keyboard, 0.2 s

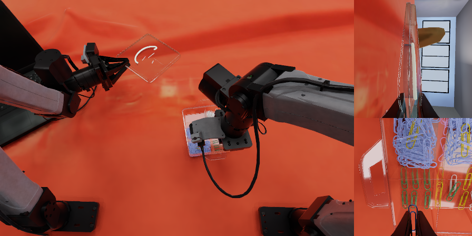R 126 497 147, 1 100 -6, -13 6 99, 7. L -166 451 376, 85 10 52, 8 -100 6, 14. Camera 565, -1 92 40, 100 1 0

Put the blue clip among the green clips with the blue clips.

R> x3 L> x5
